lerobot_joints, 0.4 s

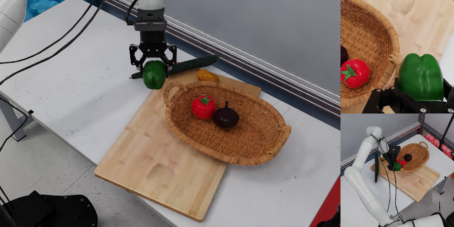R joints -144 -68 347 -59 -48 -102 -77, 538 6 190, -13 -32 -94, -89 46 -3, 73. Camera 214 -774 971, 29 59 -75, 90 -44 0
{"j1.pos": -143.7, "j2.pos": -67.9, "j3.pos": 347.5, "j4.pos": -58.7, "j5.pos": -48.5, "j6.pos": -101.6, "j7.pos": -77.1, "grip.pos": 82}

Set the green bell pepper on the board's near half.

{"j1.pos": -145.2, "j2.pos": -65.0, "j3.pos": 345.2, "j4.pos": -52.6, "j5.pos": -50.7, "j6.pos": -104.4, "j7.pos": -81.5, "grip.pos": 37}
